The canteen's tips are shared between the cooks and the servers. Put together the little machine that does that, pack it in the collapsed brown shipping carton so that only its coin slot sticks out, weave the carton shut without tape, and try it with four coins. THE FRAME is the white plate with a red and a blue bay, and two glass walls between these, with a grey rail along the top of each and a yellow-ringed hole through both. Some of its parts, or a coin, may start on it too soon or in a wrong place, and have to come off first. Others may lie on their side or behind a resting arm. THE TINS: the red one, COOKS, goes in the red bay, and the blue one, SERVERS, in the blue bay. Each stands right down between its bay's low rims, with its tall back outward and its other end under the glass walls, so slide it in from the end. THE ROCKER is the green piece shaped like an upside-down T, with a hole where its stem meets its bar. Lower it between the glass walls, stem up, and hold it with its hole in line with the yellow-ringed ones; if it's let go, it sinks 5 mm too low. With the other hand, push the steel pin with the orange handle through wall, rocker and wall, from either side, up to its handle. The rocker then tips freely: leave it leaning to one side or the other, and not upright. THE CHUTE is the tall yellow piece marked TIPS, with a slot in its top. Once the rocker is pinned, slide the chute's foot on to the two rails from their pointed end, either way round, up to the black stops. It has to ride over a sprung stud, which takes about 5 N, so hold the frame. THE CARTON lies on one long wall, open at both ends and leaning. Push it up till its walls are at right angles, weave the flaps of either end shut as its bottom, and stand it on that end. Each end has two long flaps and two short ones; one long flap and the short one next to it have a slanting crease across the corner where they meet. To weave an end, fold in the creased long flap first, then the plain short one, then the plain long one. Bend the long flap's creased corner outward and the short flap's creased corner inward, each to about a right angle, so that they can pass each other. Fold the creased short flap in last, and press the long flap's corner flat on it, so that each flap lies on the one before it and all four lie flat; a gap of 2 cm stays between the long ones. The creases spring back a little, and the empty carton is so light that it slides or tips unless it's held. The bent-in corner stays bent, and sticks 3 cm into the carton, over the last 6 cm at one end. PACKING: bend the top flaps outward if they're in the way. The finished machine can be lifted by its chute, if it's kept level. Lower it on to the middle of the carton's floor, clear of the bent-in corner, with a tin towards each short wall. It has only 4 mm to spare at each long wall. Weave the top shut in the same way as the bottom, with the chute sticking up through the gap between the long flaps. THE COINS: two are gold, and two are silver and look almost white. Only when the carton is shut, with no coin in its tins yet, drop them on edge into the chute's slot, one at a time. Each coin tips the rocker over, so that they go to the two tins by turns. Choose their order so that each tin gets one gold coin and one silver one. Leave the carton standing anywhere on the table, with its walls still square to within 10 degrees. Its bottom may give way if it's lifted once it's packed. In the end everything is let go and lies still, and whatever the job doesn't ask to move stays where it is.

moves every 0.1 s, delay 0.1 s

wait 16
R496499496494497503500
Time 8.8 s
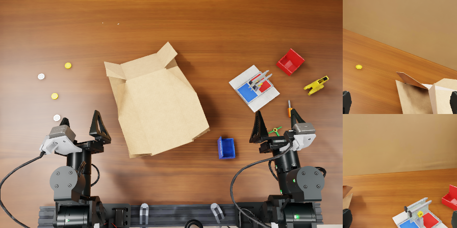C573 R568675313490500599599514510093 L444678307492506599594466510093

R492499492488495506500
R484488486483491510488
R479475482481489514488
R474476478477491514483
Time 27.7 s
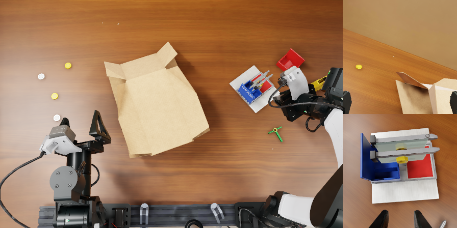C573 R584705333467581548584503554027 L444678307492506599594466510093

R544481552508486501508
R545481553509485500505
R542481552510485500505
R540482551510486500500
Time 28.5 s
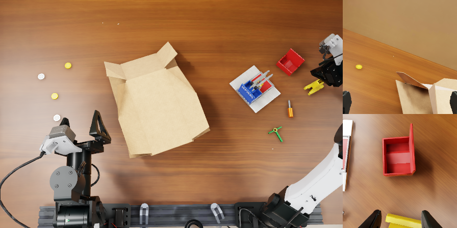C573 R615706356464585539577503564038 L444678307492506599594466510093

R485499522509494504500
R485493517508495504500
R484488515508495504500
R485487514508495504500
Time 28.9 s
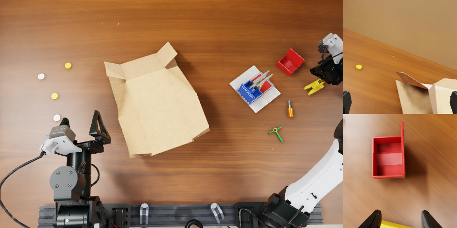C573 R616709359464585539576502565038 L444678307492506599594466510093

R485487514508495504500
R485487513508495504500
R485487513508496504500
R485487513508496504500
R484487512507495505500
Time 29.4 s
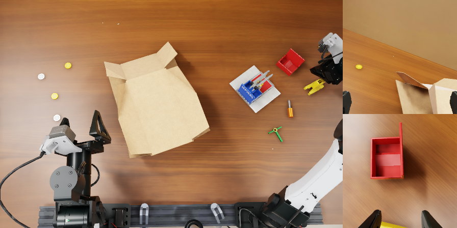C573 R616709359465585540576501565038 L444678307492506599594466510093

R484487511507495505500
R484487512507495505500
R484487512507495505500
R484487512507496505500
R500500500500500500500
hold
R497499502
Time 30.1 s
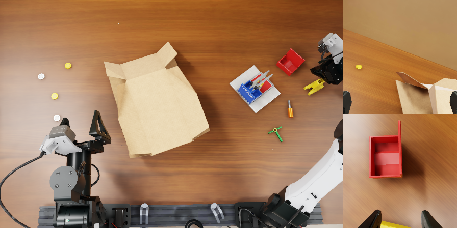C573 R617709359466585539576501565038 L444678307492506599594466510093

R493496505503498503500
R491495506504498504500
R491495506504498504500
R493496504503499503500
R498499501501499501500
R500500500500500500500
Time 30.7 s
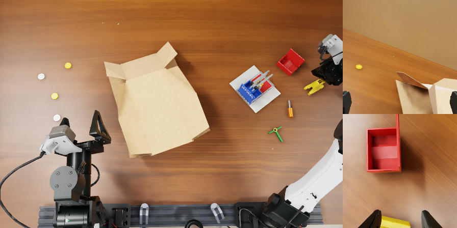C573 R618710358469587537577500564038 L444678307492506599594466510093

hold
R497498502
R495497503502499503500
R494497503502499503500
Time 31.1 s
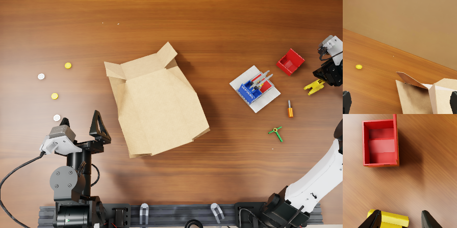C573 R619711357471589536577499564038 L444678307492506599594466510093

R495497504503499503500
R495497504503499503500
R495497504503499503500
R494497504503499503500
R495497504503499503500
R495497504503499503500
R495497504503499503500
R495497504503499503500
R494497504503499503500
R494497504502499503500
R495497503502499503500
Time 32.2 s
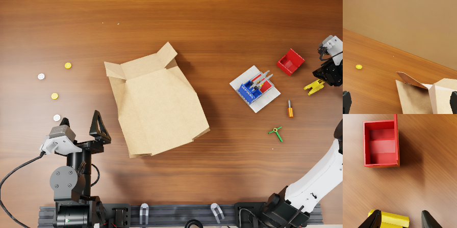C573 R619711357471589536577500564038 L444678307492506599594466510093

R496497503502499503500
R496497503502499502500
R496498503
R496497503
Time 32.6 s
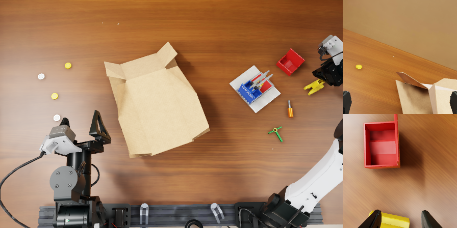C573 R619711358470588536577500564038 L444678307492506599594466510093

R496498502
R496497503
R496497502
R496498502
R496497503
R496498503
R485490510506496506500
R475483518511494510500
R473481519512493510500
R472479520510494508500
R470478520507495505500
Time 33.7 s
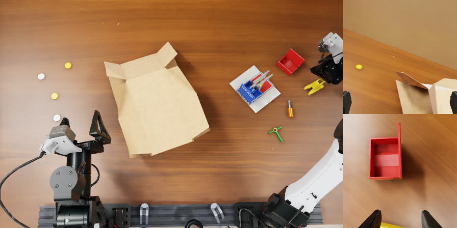C573 R617709360465585540576501565038 L444678307492506599594466510093

R471477520505497503500
R480478518505498502500
R493482511505499501500
R501486505505499501500
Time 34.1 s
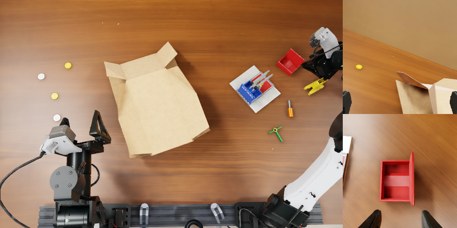C573 R609707363461583540574502567038 L444678307492506599594466510093

R503489503505499501500
R503490502505499501500
R504492500504499501500
R504494500504498500500
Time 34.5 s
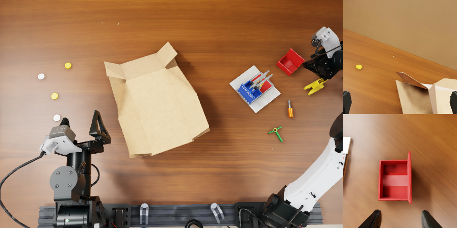C573 R610707363461582541574502567038 L444678307492506599594466510093

R503495499504497500500
R501496500504497501500
R499496500504497501500
R497496501503498501500
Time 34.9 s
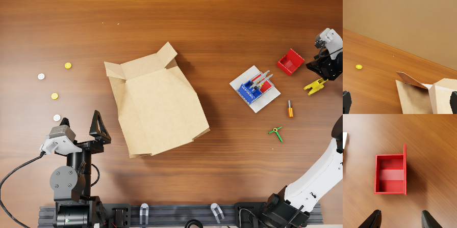C573 R612707363461582542575501567038 L444678307492506599594466510093

R495496501503498501500
R495495502503498501500
R495495502503498501500
R495494502503498501500
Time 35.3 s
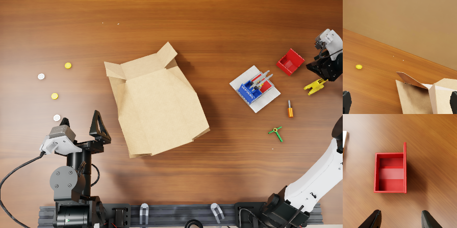C573 R613707362461582542574501567038 L444678307492506599594466510093

R495494502503498501500
R495494502503498501500
R495494502503498501500
R495494502503498501500
R496493502503498501500
R497493502
R498494501
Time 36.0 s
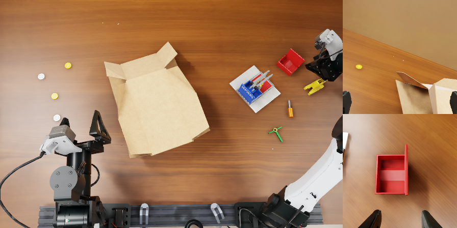C573 R612707362460581542574501567038 L444678307492506599594466510093

R498494501
R499495501
R499494501
R499494501
R499494501
R499494501
R499494501
R499495501
R499495501
R500495501
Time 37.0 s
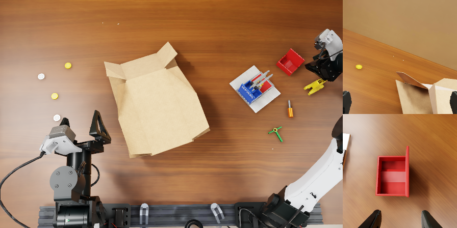C573 R612707362459581543574501568038 L444678307492506599594466510093

R500494501
R500494501
R497502506
R494509510
R493514511
R491514507
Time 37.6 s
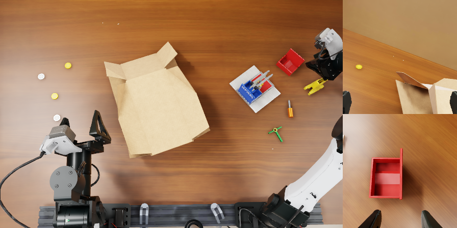C573 R612707365461580546573497568038 L444678307492506599594466510093

R491518506496500502494
R493521505496501502494
R494523505496501502500
R494522505496501502500
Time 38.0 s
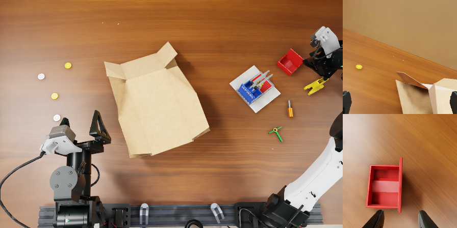C573 R611708367460579546572496569034 L444678307492506599594466510093

R493522503495501502500
R493522503495502502500
R494522504495502502500
R495521502495502502500
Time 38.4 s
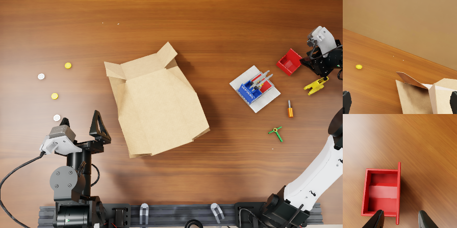C573 R609711369460579546572496569034 L444678307492506599594466510093

R496519500495502502500
R497516500495501501500
R497515499495501501500
R497515499496501501500
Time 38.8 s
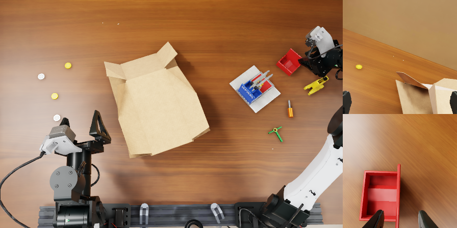C573 R609712369460579546572496569034 L444678307492506599594466510093

R498515499496501501500
R498515499495501501500
R498515499495501501500
R498514499496501501500
R498514499496501501500
R498514499496501501500
R498514499496501501500
R498514499496501501500
R498514499496501501500
R498512499496501501500
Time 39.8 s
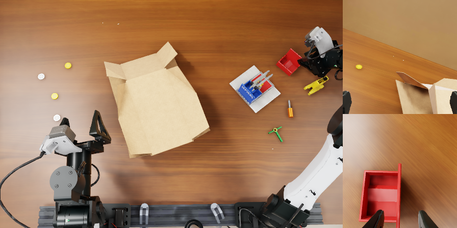C573 R609713369460579545572497569034 L444678307492506599594466510093

R499507500497501500500
R500502500
hold
hold
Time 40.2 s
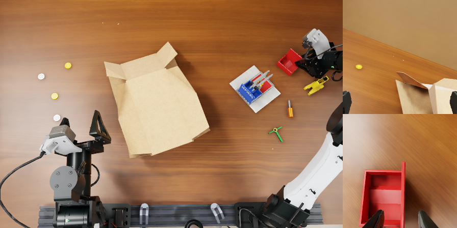C573 R608716369459580544573500569033 L444678307492506599594466510093

hold
hold
hold
hold
hold
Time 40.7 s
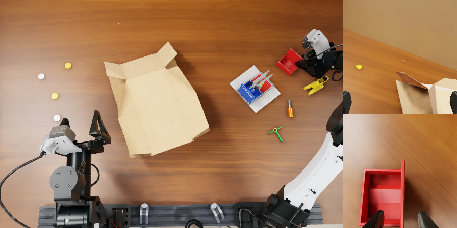C573 R608716369459581543573500568033 L444678307492506599594466510093

R501499501
R501498502
R501498502501500500467
R501498502501500500467
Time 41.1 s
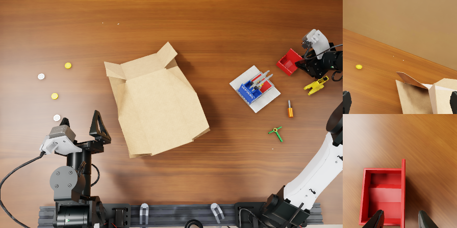C573 R608716369460581543573500568033 L444678307492506599594466510093

R501498502501500500489
R501498502
R501498502
R501498502
R503470506504500498498
R506442511508500497498
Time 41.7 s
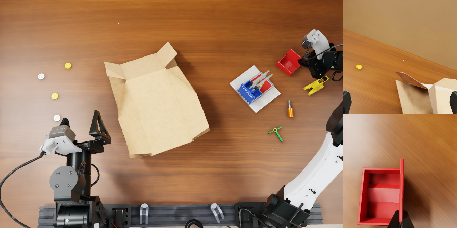C573 R608716369460581543573500568003 L444678307492506599594466510093

R504444511511500495498
R501453507513500495498
R498465508519500492498
R495475509524500490498
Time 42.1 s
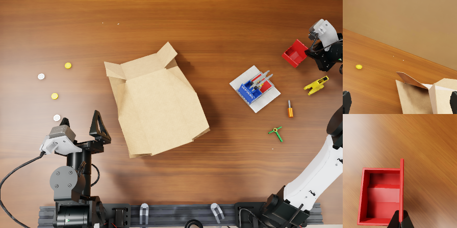C573 R610705372463578550573491568003 L444678307492506599594466510093

R493482510528500489498
R491485509529500489498
R491489508529500489498
R491493508529500489498
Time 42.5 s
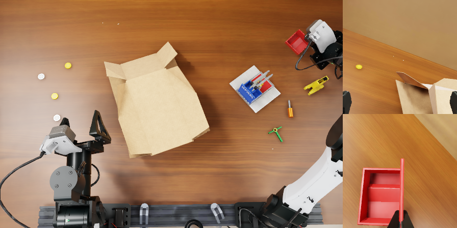C573 R610702380476560576568455557003 L444678307492506599594466510093

R490501505524500492498
R489509502520501494498
R486506495514501498498
R482505487508502502498
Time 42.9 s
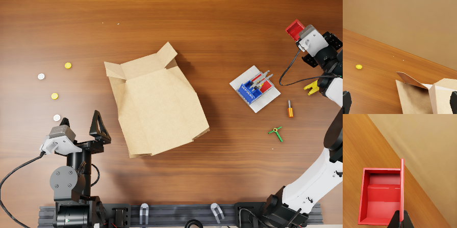C573 R609697385481535592560430538003 L444678307492506599594466510093

R482503479495503507498
R483500475486504511498
R487488474480505512498
R491474477479505511498
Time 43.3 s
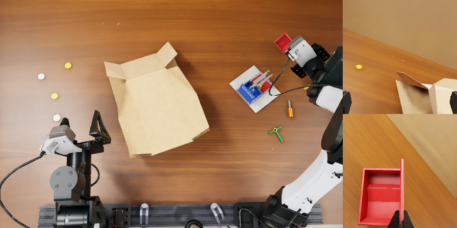C573 R601706377479543588567441545003 L444678307492506599594466510093

R492477477476505511498
R493480478476504510498
R492484478476504510498
R492487478477503510498
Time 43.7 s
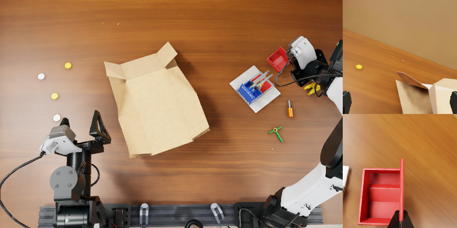C573 R596708366472568568576472559003 L444678307492506599594466510093

R494489487484503507498
R497496493488502505498
R499511497493501503498
R500524500497501501498
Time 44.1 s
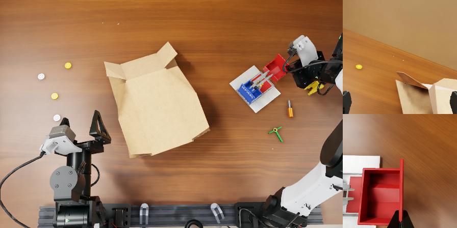C573 R593707358465580549579497561003 L444678307492506599594466510093

R501519501
R499512496
R498508494
R498506495
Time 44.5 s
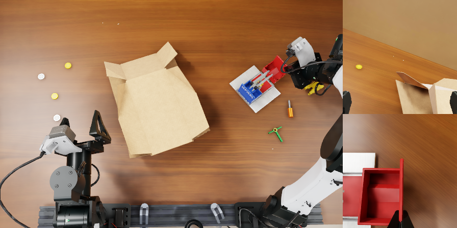C573 R593711359465580548580499560003 L444678307492506599594466510093

R498506495
R498506495
R498506495
R498504496
R499501499
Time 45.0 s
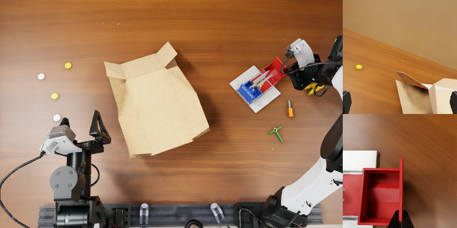C573 R593712358465581547580499560003 L444678307492506599594466510093

hold
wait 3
R498504498
R495508496
R495507495
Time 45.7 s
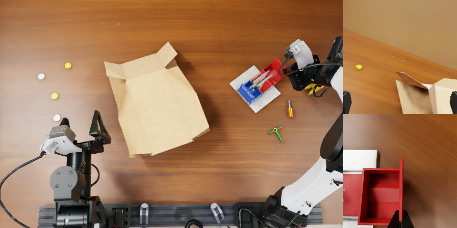C573 R593713358465581547580499560003 L444678307492506599594466510093

R496504496
R492504491
R487504487
R483504484497499500498
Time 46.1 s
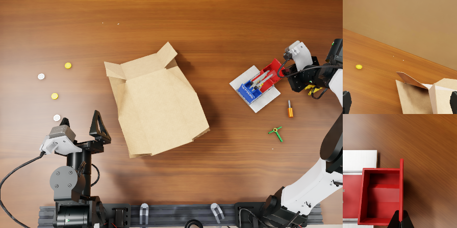C573 R592714357465580549580498560003 L444678307492506599594466510093

R482505483496499500498
R488504486497499500498
R491504487
R492504487
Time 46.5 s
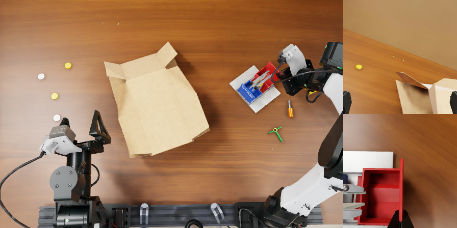C573 R587714355464580548579499561003 L444678307492506599594466510093

R491504486497501500498
R491504487497501500498
R495505488497501500498
R498506488497501500498
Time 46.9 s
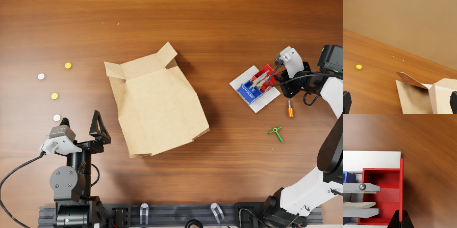C573 R585714353464580549579499561003 L444678307492506599594466510093

R500506488497501500498
R500507487496501500498
R501507488496501500498
R501507489496501500498
